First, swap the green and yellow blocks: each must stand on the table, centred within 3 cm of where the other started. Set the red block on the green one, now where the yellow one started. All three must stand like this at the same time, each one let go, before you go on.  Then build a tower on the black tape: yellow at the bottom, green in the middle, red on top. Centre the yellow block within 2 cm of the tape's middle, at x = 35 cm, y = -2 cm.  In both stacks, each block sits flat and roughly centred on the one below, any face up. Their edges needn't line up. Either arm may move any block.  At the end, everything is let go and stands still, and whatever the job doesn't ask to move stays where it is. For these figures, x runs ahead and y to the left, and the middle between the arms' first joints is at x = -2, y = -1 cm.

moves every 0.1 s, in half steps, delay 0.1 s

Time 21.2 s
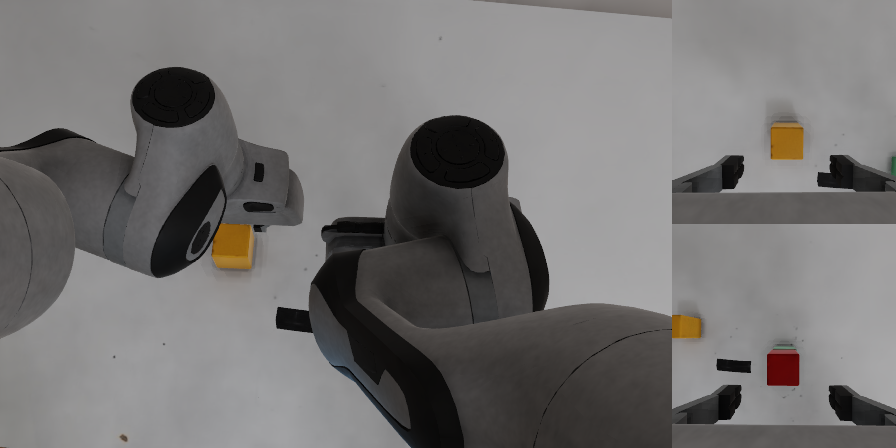C567 R522688314500600500600500498078e543564226 L466701333500600500600500497077e435571253

hold
R498526500 L502514506
R498552500 L507530511
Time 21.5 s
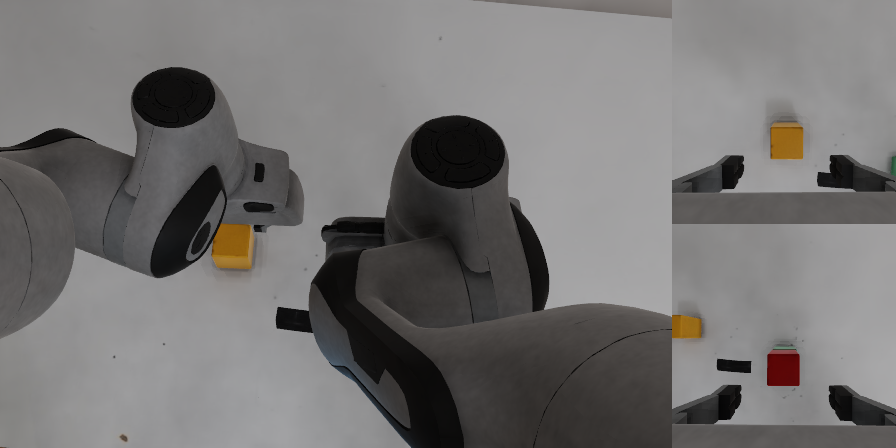C567 R522689314500600500600500498078e543564227 L466701333500600500600500497077e435571253

R498584498 L507560513
R498594500 L505578512
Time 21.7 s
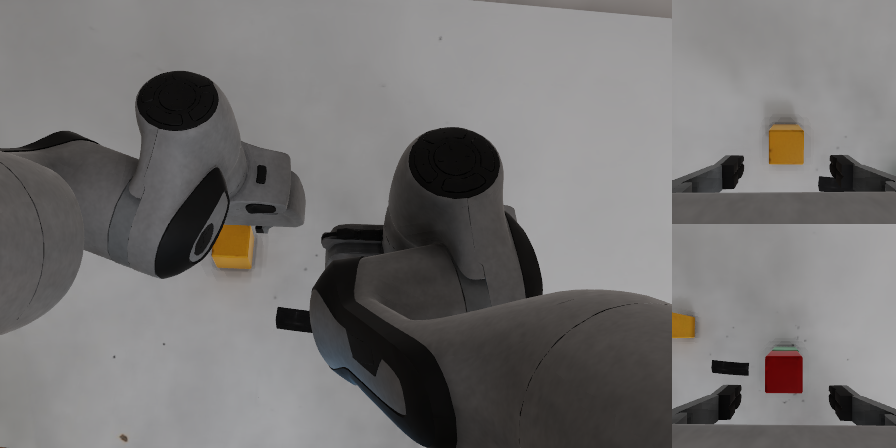C567 R522695314499600500600501498078e542565232 L466705334500600500600500497077e436573256

R498570500 L502574506
R500544502 L502560506
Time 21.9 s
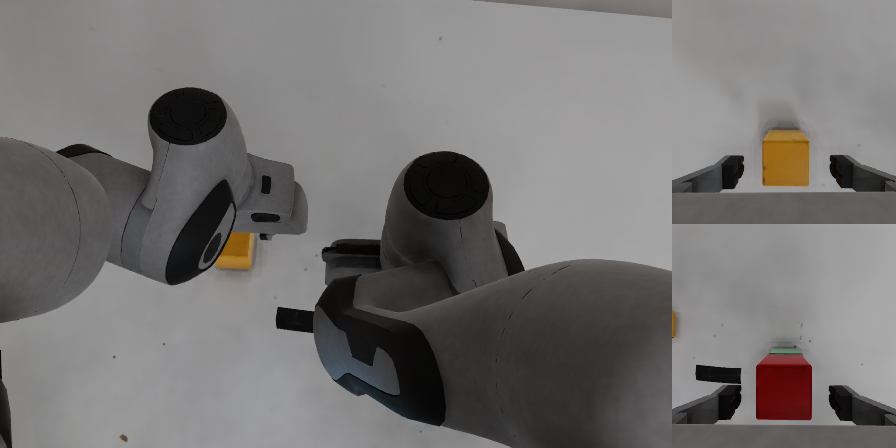C567 R522705314499600500600501498078e541567241 L466713334500600500600500497077e439577262

R500510504500500498460 L502536504
R500502502500500498460 L500524504
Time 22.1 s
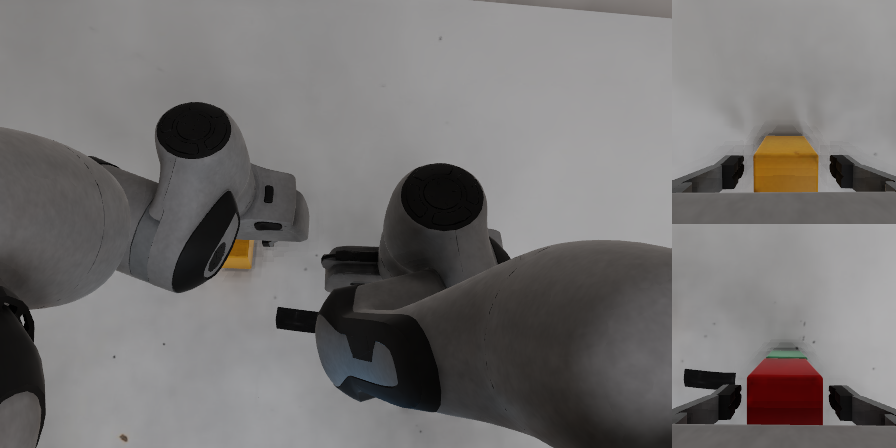C567 R522708314499600500600501498070e541569245 L466718334500600500600500497077e440579265

R500500500500500498460 L500510502500498500460
R500500500500500500460 L502504502500500500460
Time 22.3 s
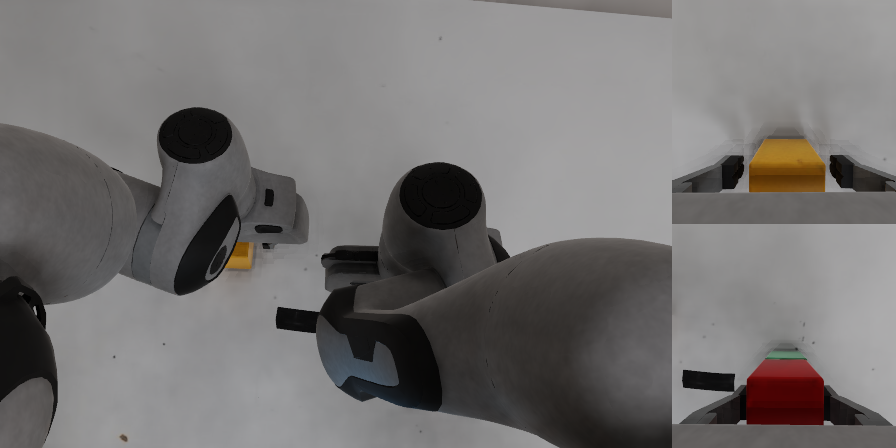C567 R522708314500600500600500498047e541569245 L466720335500600500600500497070e441580267

R500500500500500500460 L502502502500500500460
R500500500500500500460 L502502502500500500460
